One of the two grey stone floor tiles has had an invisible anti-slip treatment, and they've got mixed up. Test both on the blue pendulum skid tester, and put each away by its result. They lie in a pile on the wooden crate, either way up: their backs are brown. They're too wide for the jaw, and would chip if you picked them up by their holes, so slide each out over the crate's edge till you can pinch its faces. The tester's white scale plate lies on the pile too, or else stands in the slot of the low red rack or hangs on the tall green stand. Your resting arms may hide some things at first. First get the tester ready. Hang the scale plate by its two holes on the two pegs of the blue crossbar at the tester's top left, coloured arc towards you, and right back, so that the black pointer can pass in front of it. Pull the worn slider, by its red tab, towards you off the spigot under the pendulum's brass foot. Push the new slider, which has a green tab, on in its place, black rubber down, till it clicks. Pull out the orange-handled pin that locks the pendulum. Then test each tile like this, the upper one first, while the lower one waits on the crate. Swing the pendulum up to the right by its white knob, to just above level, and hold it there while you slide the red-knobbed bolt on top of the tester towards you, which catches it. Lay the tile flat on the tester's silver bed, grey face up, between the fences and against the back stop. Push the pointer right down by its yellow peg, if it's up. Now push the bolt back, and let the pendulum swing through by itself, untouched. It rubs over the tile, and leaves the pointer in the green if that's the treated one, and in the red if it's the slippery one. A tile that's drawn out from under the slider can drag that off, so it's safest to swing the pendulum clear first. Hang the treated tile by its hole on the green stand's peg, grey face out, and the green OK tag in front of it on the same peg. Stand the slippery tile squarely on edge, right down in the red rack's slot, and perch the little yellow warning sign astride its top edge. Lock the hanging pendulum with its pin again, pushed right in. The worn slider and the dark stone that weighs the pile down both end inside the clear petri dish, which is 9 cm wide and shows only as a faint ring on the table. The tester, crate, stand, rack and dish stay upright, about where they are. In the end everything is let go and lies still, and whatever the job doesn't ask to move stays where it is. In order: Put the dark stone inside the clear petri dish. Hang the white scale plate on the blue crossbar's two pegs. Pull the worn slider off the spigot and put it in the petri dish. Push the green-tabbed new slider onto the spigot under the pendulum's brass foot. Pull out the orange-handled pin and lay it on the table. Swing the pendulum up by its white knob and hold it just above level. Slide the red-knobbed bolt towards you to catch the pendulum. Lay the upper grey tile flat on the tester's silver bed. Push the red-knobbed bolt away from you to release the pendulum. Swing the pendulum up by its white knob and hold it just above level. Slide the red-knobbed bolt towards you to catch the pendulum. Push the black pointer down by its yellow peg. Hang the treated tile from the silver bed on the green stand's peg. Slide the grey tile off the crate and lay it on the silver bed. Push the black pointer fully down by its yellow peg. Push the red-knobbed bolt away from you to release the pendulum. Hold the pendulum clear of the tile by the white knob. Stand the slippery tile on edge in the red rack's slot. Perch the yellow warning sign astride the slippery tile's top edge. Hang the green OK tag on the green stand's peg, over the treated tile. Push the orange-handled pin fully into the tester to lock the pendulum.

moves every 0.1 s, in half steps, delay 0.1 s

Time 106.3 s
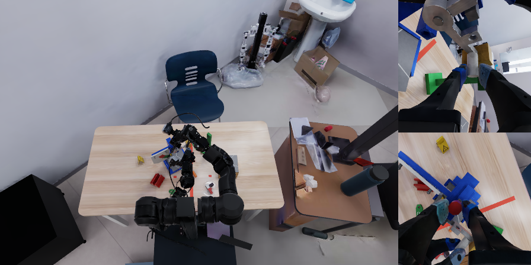C561 R460779391451585519536500593016e525746345 L482788387499523597539410521015e453783291

R506500499 L501496502
R507500501
R505500502
R505500502
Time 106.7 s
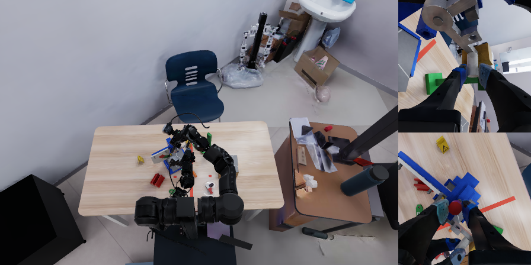C561 R460779391451585519536500593016e525745345 L482788387499523597539410521015e453783291

hold
hold
hold
hold
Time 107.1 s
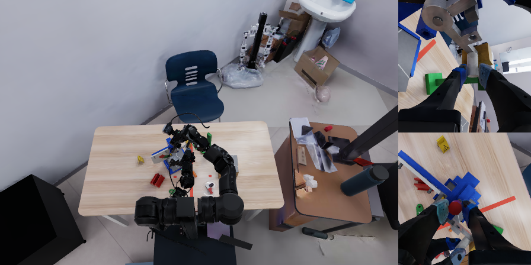C561 R460779391451585519536500593016e525745345 L482788387500522597539410521015e453783291

L501502502
L501506502
R501498502502502499514 L500512500
R501498502502502499512 L500514500
R497500499500500500508 L500512500500500500514
